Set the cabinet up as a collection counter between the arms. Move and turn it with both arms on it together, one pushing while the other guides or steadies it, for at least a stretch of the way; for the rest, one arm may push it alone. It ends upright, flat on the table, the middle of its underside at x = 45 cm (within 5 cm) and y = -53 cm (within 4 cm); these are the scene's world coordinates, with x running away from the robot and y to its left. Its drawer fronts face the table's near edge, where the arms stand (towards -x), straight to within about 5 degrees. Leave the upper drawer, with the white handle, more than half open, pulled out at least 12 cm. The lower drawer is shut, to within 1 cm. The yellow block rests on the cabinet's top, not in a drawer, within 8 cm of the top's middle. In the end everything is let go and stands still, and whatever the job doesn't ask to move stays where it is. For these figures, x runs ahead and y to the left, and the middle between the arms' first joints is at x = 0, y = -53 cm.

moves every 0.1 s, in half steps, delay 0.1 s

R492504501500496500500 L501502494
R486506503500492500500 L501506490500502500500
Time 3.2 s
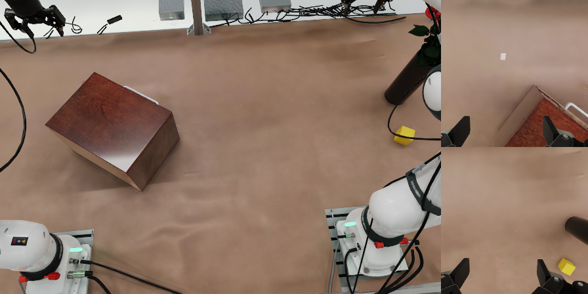C565 R608678445501600495600499500088e619613329 L361685431497600504599502512088e362615309

R465516509502478502500 L500512476500506500500
R447524514502468502500 L499516462500508500500
R426532518504456504500 L499522442500512500500
R414540521504450504500 L499522422500516500500
R434530517504462504500 L500514432502514500500
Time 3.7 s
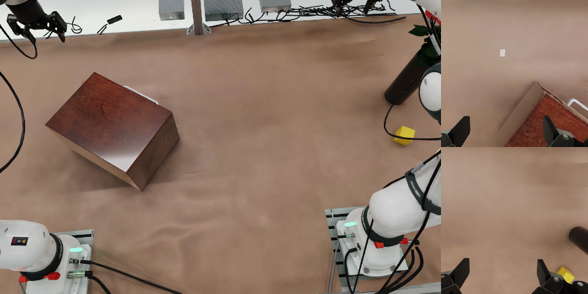C565 R600681446501600496599500516088e617614331 L361689427497600503600502509088e362614307

R436530517504460504500 L499516420502516500500
R434530519504456504500 L497520411502518500500
R448522516504464502500 L498518426502514500500
R438526517504462502500 L497522417502516500500
R430528520504458502500 L497526411502518500500
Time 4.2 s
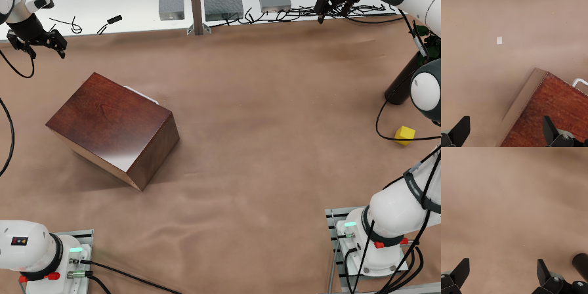C565 R588687449500600497592501540088e615616334 L361694416498600502600502501088e362610296

R444522519504464502500 L496520427504516500500
R438524523504462502500 L497522419504516500500
R434526526506456502500 L495524413504518500500
R446518526506464502500 L496518425504516500500
R438522527506460501500 L495520419502516500500
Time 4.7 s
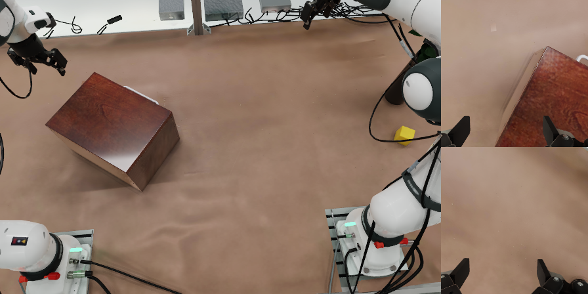C565 R577692450499600499580502560088e612617337 L361699404498600501600502492088e362608286

R431524528506456501500 L495524413502518500500
R446516526506464501500 L494518429504514500500
R439520529506462499500 L494522423504516498500
R435524531506456499500 L493524415504518498500
R447518530506464497500 L494516429504516498500
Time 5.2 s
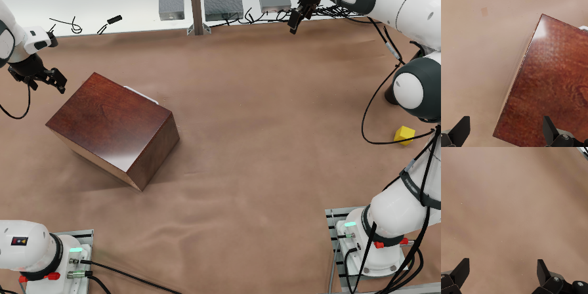C565 R566697452497600500566502575088e609620340 L361704393499600500599501485088e362607277

R439522531506460497500 L495520421504516498500
R433526532508456499500 L495522417504518498500
R447518530506464499500 L496516431504516500500
R441522531506460499500 L496520423506516501500
R435524533508456497500 L497522417506518501500
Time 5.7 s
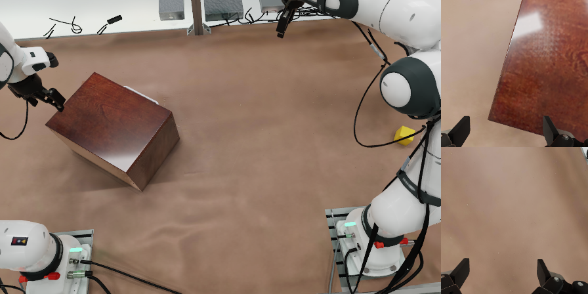C565 R554702455496600501543500590088e605624345 L361711379499600498597500476088e362607266

R445518531508464499500 L498516432506516501500
R437524533508460499500 L496520423506518501500
R431526534508456499500 L497522419506518501500
R445518531506464499500 L496518433506516501500
R437524533506462497500 L498524434506518501500
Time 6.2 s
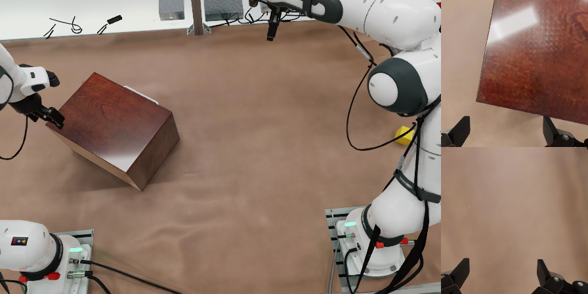C565 R543707457496600503520498598088e601629350 L361716367500600498595499468088e362609256

R431528534508456497500 L498528434506520501500
R443522529506464499500 L498522448506518501500
R440534527506466499500 L500528456506518501500
R440542527506466499500 L501534464506518501500
R450538526506470499500 L500530472506516501500
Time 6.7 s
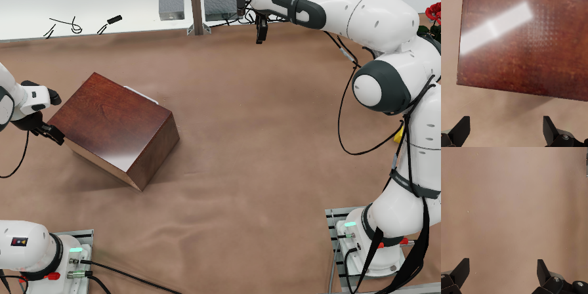C565 R532713460496600504498496600088e596637354 L361722358500600498592499461088e361611248

R446550524504472496500 L502532480506516501500
R448554522504474496500 L501530488506514501500
R448554520502474498500 L501528494506514501500
R460540519502480498500 L500518496504512500500
R466532519504484498500 L500516500504510502500
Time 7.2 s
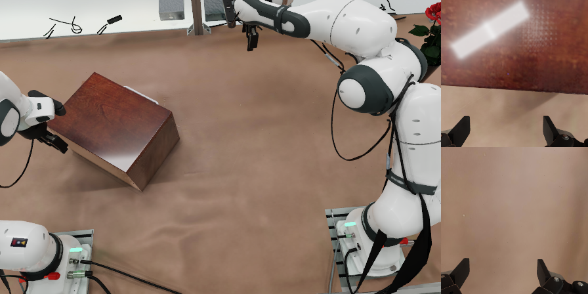C565 R523724460497600504482496598088e591645358 L362729355501600499589499455088e360611248

R474524520504486498500 L500514502504510502500
R475520516504486498500 L499514506502508502500
R477518516502488500500 L499516506502508502500
R479516514502488500500 L499514506502508502500
R483514515502490500500 L499514506502508502500
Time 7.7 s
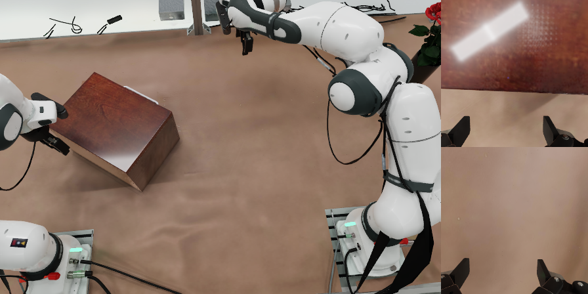C565 R518730461497600504475496597088e588651361 L362731355501600500588499453088e360611248

R489508511502492498500 L500510504500508500500
R489506511502492498500 L500510504500506500500
R487506509502492498500 L499510506500506500500
R487508507502492498500 L499510506502506500500
R489506507502494498500 L499510506502506500500
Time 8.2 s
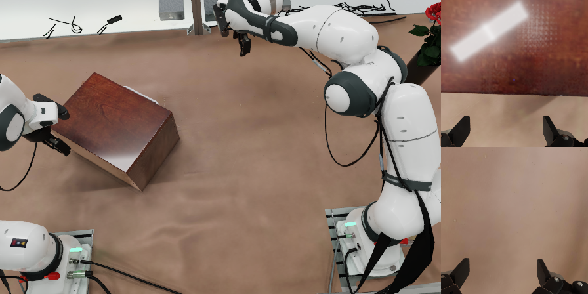C565 R516732462496600504472495596088e587654362 L362733355501600499588499452088e360611250

R493504507502494498500 L500508504502506502500
R495500508 L500506504502506502500
R497496508 L498504504502506502500
R497494508 L498502504
R497494508 L498502504
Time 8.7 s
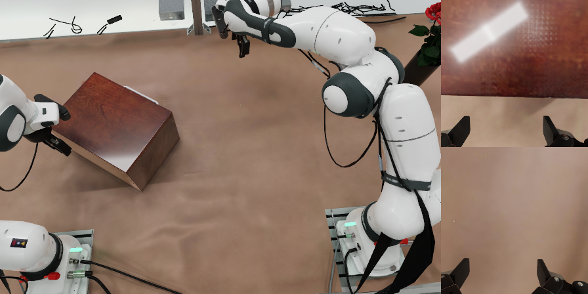C565 R515734462497600504471495596088e586655362 L362734355501600500588499452088e360610250

R498496506 L498502504
R498496506 L498502504
R498496506 L498502504
R499496506
R499496506
R499496506
R499496506
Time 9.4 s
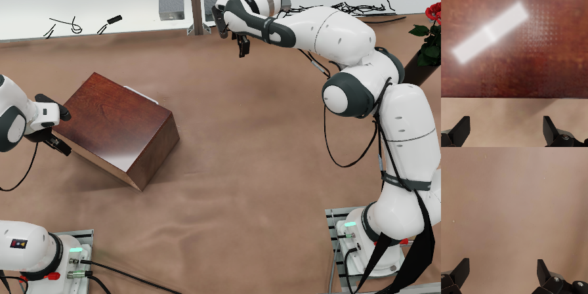C565 R515734462496600504471495596088e586655362 L362734356500600500587500450088e359610250

R499496506
R498496506
R498498504
hold
hold
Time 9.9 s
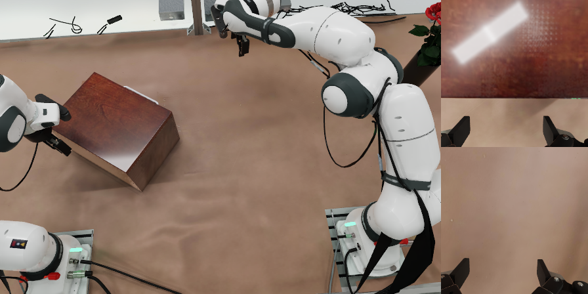C565 R515733463497600505470494595088e586656362 L362734356500600500586500450088e359610251

hold
hold
hold
hold
hold
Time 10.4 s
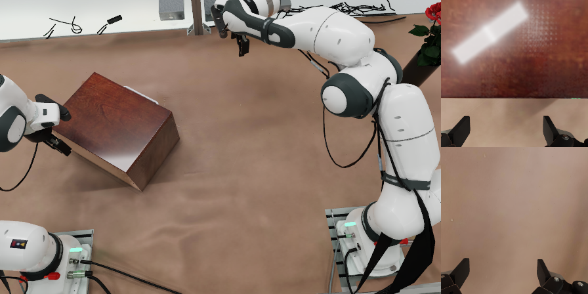C565 R515733463497600505469494595088e586656362 L362734356500600500586500450088e359610251

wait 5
L504500504
L505500508
L512502521
L521504534
L530508549
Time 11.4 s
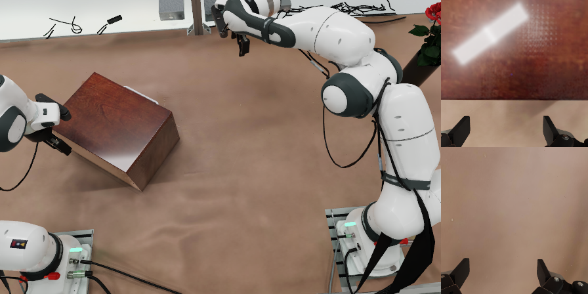C565 R515733463497600505469495595088e586656362 L362734357500600501586501449088e359610252

L537512559
L539514565496500500500
L540516568494500499500
L540516572496504498500
L547506584500510498500
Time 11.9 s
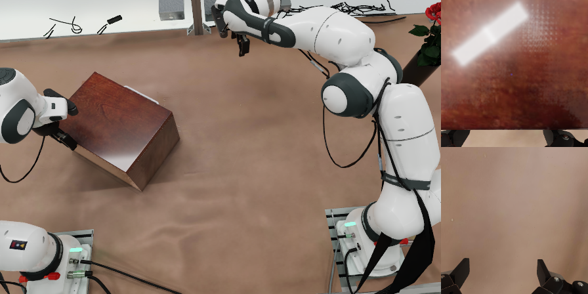C565 R515733463497600505469495595088e586656362 L365737363499600499585501448088e360608261

L552498595502514496500
L559494605504520496500e514496598
L564494622504524496500
L569488628504526496500e518500614
L569488628504526496500e518500614
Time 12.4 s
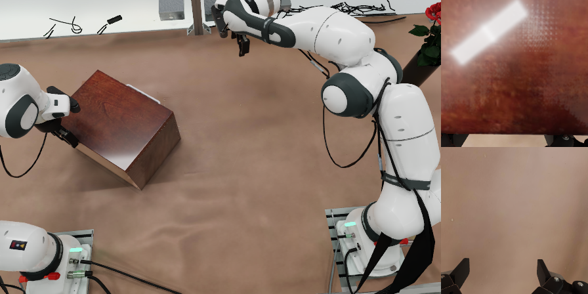C565 R515733463497600505469495595088e586656362 L365738365499600498585500447088e360607267

L570488626504524496500e517500612
L574494621504522496500
L578492619504524494500e519504604
L578488617504522494500e520506598
L581492615504520494500
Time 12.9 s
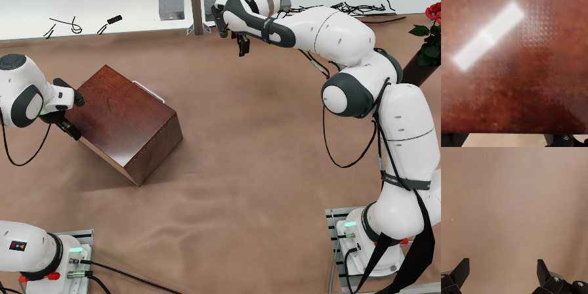C565 R515733463497600505469495595088e586656362 L367737374498600498579500439088e361607275

L580496603504518494500
L578494595504516494500
L579492591504516494500
L581494591505516492500
L585498591503516492500
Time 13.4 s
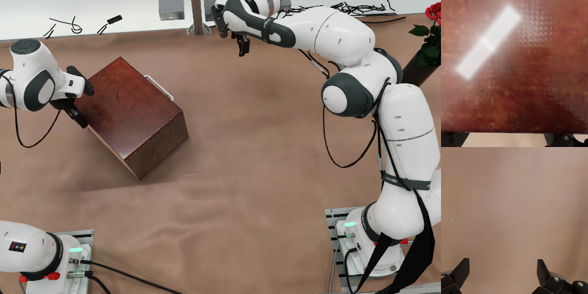C565 R515733463497600505469495595088e586656362 L371737385497600498572501431088e363608285

L587502590503518492500
L591506588503518492500
L595504588503518492500
L597502586503518492500e526524574
L608500597503522492500
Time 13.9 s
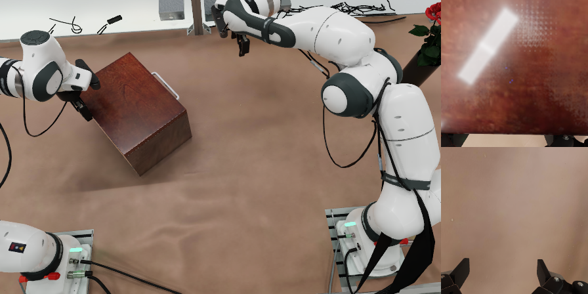C565 R515733463497600505469495595088e586656362 L374738393497600498566501425088e364609293

L612504598503522492500
L611508590503520492500
L610506582501520492500e528530575
L621504591501524490500
L625504591501524490500
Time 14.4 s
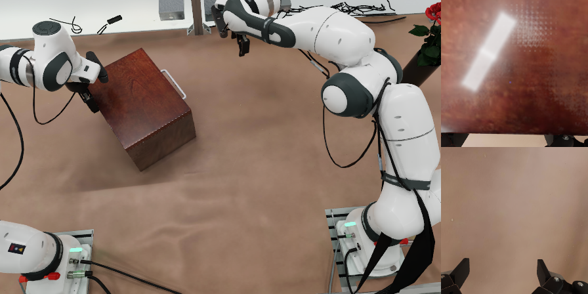C565 R515733463497600505469495595088e586656362 L380737404496600499557502418088e366612301

L621502583501520490500
L616506574501518490500
L613508568501518492500
L615504564501518492500e529536561
L626504573501522490500
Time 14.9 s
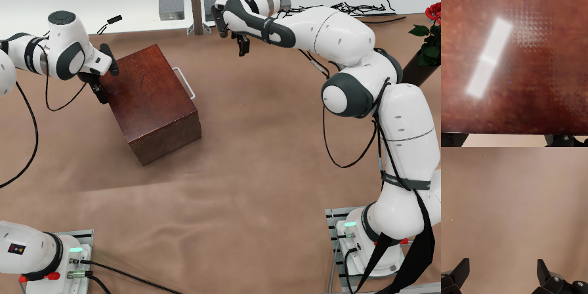C565 R515733463497600505469495595088e586656362 L387737413496600499548501412088e369615309

L632506573501522490500
L635506570499522490500e536546567
L633510567501522490500e536546567
L637514566501522490500
L632512555499518490500
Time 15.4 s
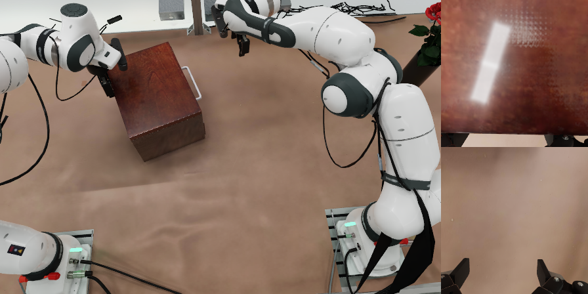C565 R515733463497600505469495595088e586656362 L393737419496600500540502408088e371619314

L624512549499516490500
L623510546499516490500
L625514545499518490500
L629510543499518490500
L631512541499518490500
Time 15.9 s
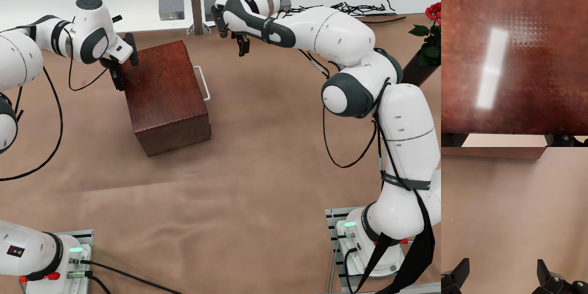C565 R515733463497600505469495595088e586656362 L402737427496600500531502405089e374623321

L631512539499520490500
L643512542497522490500e537558555
L641516540497520490500
L643518538497520490500
L636518532499518490500
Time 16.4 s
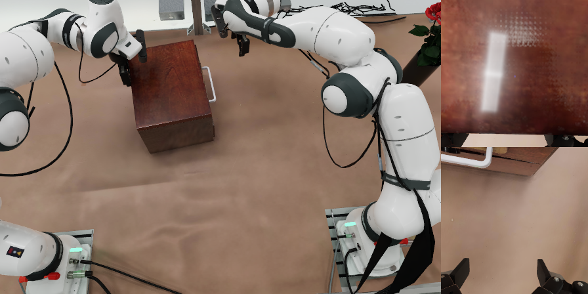C565 R515733463497600505469495595088e586656362 L410737432496600501522501402088e377627326

L632518527499518490500
L632518525497518490500e538556543
L644516528497522490500
L652520529497522490500
L648522525497522488500
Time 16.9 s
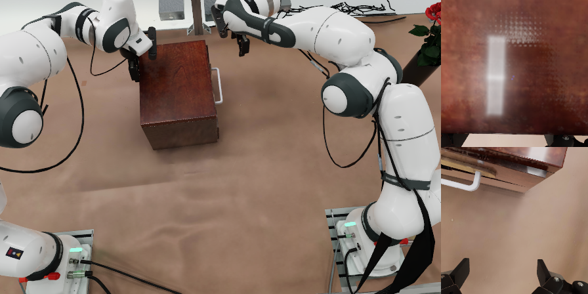C565 R515733463497600505469495595088e586656362 L419737438495600501512501401089e381633331

L645522520497520488500
L641516516497518488500
L655516515495522488500e547576542
L653518515495520488500e547576540
L640520510497518486500
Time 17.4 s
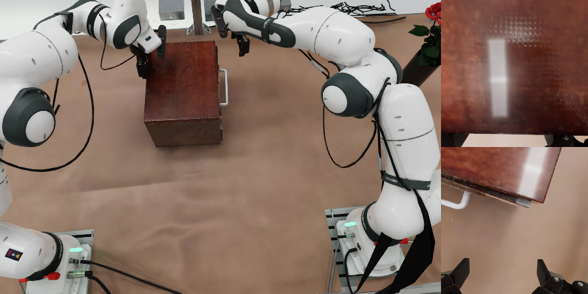C565 R515733463497600505469495595088e586656362 L427737442494600501504501400089e384638334

L634520503495516486500e540564529
L648514505495520486500
L650514503495520486500
L641512498495518486500
L616508484493516485500e529540514
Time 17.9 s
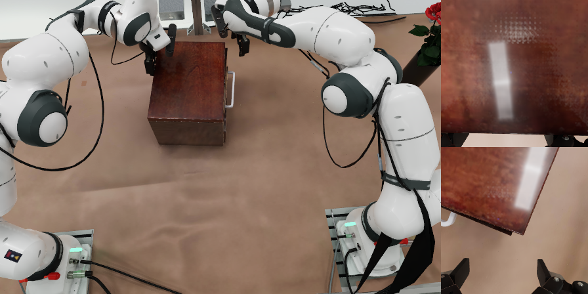C565 R515733463497600505469495595088e586656362 L433737445494600502497502400089e387644337

L597506474493516485500e515518507
L562502455493510485500
L525498436493504485500
L500494424495500488500
L489490397493494487500
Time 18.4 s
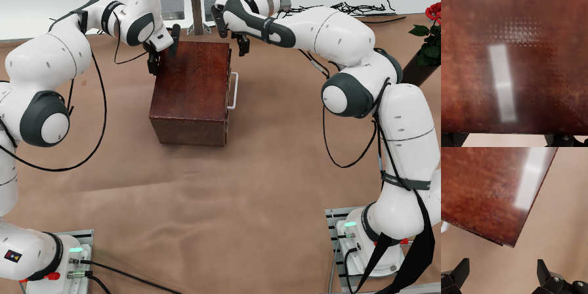C565 R515733463497600505469495595088e586656362 L437737445495600503493502400088e388645337

L478486378493488489500
L472482375493484491500
L477482372495478492500
L483484368497476494500
L491490365497474494500
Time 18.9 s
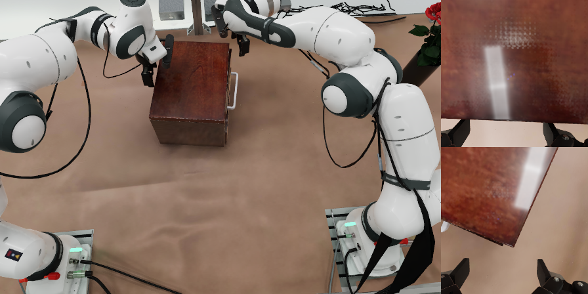C565 R515733463497600505469495595088e586656362 L433737430497600501498501400088e383631328

L495490387497478494500
L497492387497478494500
L497492387499476494500
L500492380499474494500
L501492396499478494500
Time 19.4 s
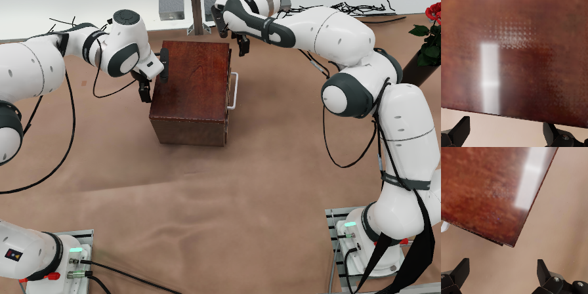C565 R515733463497600505469495595088e586656362 L431738413497600501509501400088e380622317

L503486392499478494500
L505482396499478494500
L507480398499476494500
L507482412499480494500
L513470415499478494500
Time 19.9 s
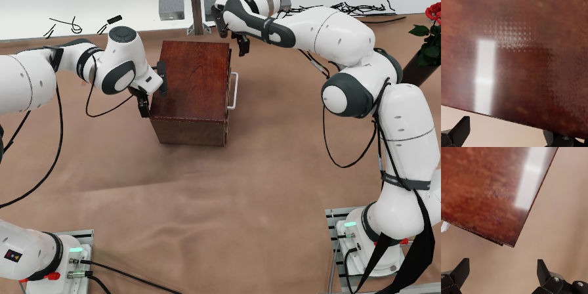C565 R515733463497600505469495595088e586656362 L430738398498600500518501402088e378616307

L521458413501476494500
L526458428500478496500
L529460440500482496500
L524468456498486496500
L513482465496490496500
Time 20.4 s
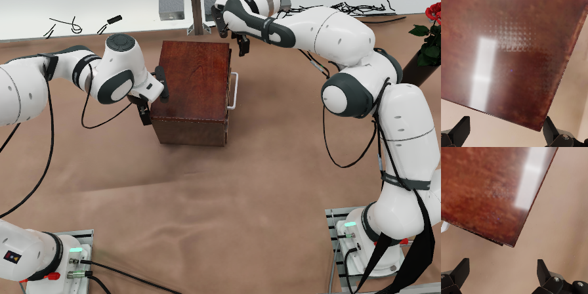C565 R515733463497600505469495595088e586656362 L432734390498600502526502404088e376612299

L506492472494492496500
L504498474494492496500
L500500500500500500500
L500500500
hold
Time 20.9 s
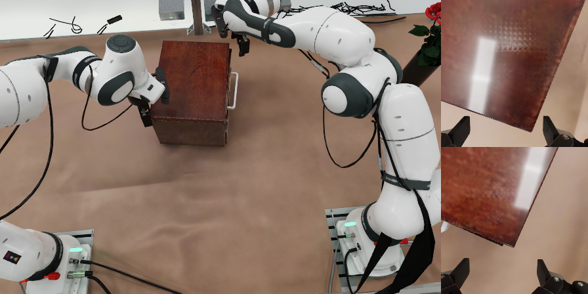C565 R515733463497600505469495595088e586656362 L433734388498600502527502404088e376612298

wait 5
R496500496 L502500500
R493504493498500500500 L504500500
R481510484494500499500 L510502501500498498500
R470516477492500499500 L514504501500496498500
R459520468490500499500 L522506502500494498500
R449524466488500499500 L526512502500492496500
R449524464488502501500 L529514509500492496500
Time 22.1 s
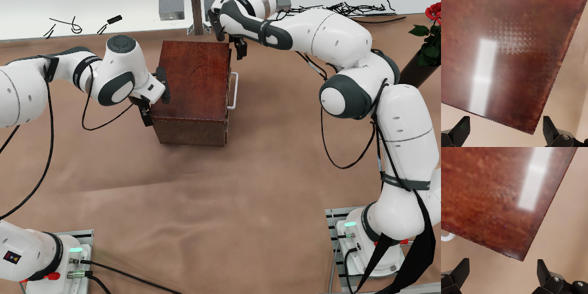C565 R512735459499600502468498595088e584657362 L434734388499600502527503404088e376612299

R451522464488502501500 L531516513500490496500
R461518461488502503500 L528510522502492498500
R470512455488502503500 L526506530502492498500
R476506446486502505500 L523504536502494498500
R474504430484502505500 L521504540502496500500
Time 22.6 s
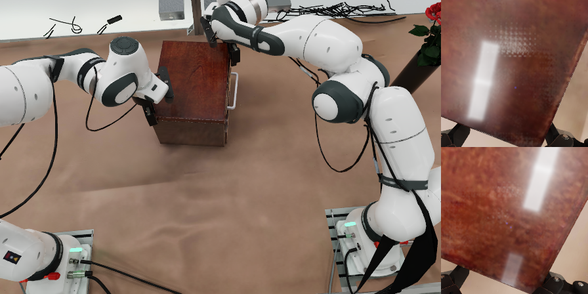C565 R507737454501600499468501595089e581660361 L437736391501600504529503404088e377613301

R477502414482506504500 L517502540504500500500
R481502398480508504500 L514500543504502498500
R486500382480512504500 L510498545504508498500
R493500369478514502500 L508496545504514496500
R494498357476516504500 L504496547504516496500
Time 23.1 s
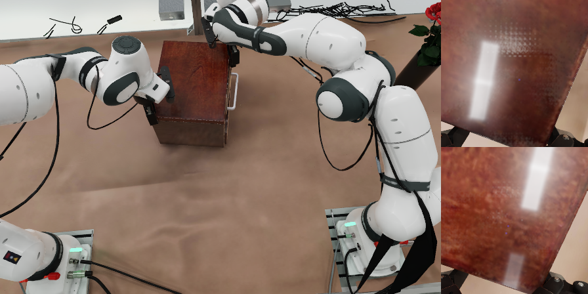C565 R508738453500600501474499597089e583655360 L437736391500600504526504404089e378614302

R495498349476518504500 L500496546504518496500
R491500347477518506500 L498498548506518497500
R487498344477518506500 L498496550506518495500
R478500360477512506500 L502498550506514495500
R476498357477512506500 L504496550507514493500
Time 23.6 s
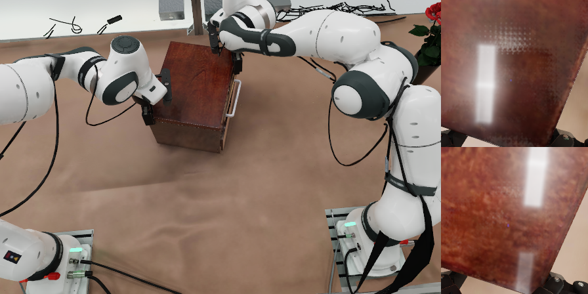C565 R512738445500600500486500599089e587644355 L436737391499600503515503401089e378614302

R470500357479514508500 L506494553509514493500
R466496355479516508500e518436451 L505492555509516493500
R466500355479516508500e516440453 L506490553509514493500
R465496363479508508500 L510492551509510493500
R461498362479508508500 L514494551509510491500
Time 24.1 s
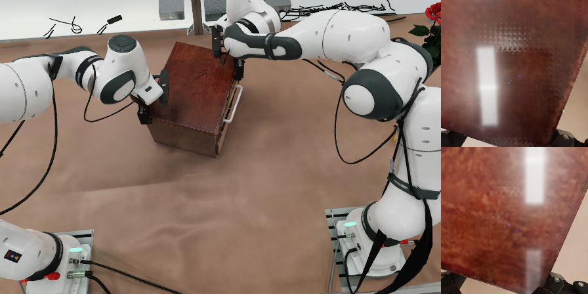C565 R515738438501600499498501600089e590637351 L434737393499600502503503400089e377614302

R457500362481512510500 L516490554509514491500
R456500358481518510500 L515492555509518491500
R456498352481520510500 L517496560509520491500
R454496362481512510500 L521494558509514491500
R451492363481512510500 L523490558509514489500
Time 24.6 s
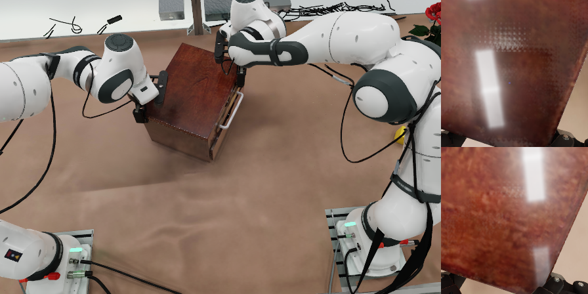C565 R518739430500600499509501600089e592630346 L431737394500600502492502400089e376614303

R449490363483516511500 L527488560509516489500
R446490361485520511500 L531490563509520489500
R444492359485522511500 L535494565507520489500
R444490357487522511500 L538498567507522489500
R442492359487522511500 L544500570507522487500
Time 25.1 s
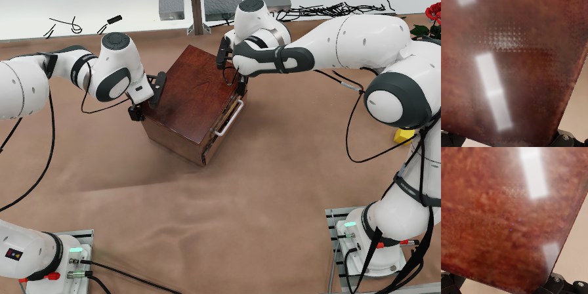C565 R520739420499600498522502598089e595625341 L430738396500600503479503402089e376614304

R440492360487522511500e507464446 L548498572507524487500
R435490368487520511500 L549494566507518487500
R433488366487516511500e504470448 L552492569507518487500
R431486372487516513500 L553492561507512487500
R431482368487514513500 L557490565507514487500
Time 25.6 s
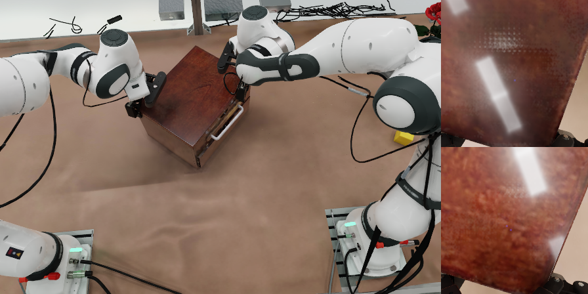C565 R521739413499600498535502594089e596621336 L429738400501600502466503406089e376615306

R429486372489518513500 L563488566507518487500
R428484376491522513500 L572484572507524485500e510526549
R430488382493524511500 L579482581507528485500
R430488384493524511500 L583482581505526484500e513534559
R431490386493524511500 L593480586506530482500
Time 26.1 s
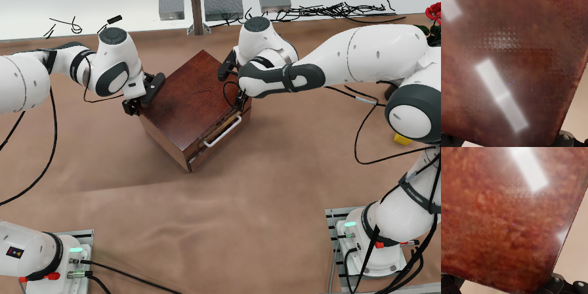C565 R521739402498600497548503588089e598617330 L428739402501600502454502411089e376616308

R429494388493524513500 L595478584506528482500
R427488391493524513500 L602480579507528483500e517538562
R429490394493524511500 L611478584507532483500
R429494396493524511500 L616482580506528482500
R419490391495528514500e499488464 L614486574505528484500
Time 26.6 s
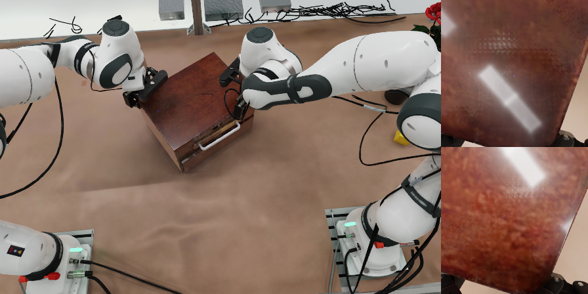C565 R523739395498600498561502580089e600614324 L430739409502600501439502421089e376619313

R416490382495532514500 L615490564503528484500
R415488384495528514500 L620486556503528484500
R409490384495532516500e497488462 L631486559503532484500e527550560
R411486388495528514500 L630486557503528484500e527550560
R417492393495520514500 L634486553504526482500
